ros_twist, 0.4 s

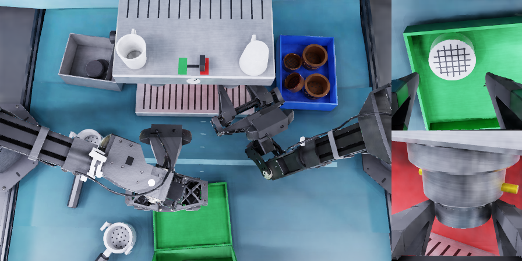R 132 -63 119, 88 45 12, 46 -89 0, 43. L -112 61 61, 0 -1 -100, 1 -100 1, 54. Camera -173 -2 801, 27 1 -96, 2 -100 -1

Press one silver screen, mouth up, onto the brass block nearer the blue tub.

right_twist: {linear: {x: 0.001, y: 0.001, z: -0.003}, angular: {x: -0.01, y: 0.00, z: 0.00}}
right_gripper: {position: 0.055}
left_twist: {linear: {x: 0.002, y: 0.002, z: -0.006}, angular: {x: 0.01, y: 0.00, z: 0.11}}
left_gripper: {position: 0.055}
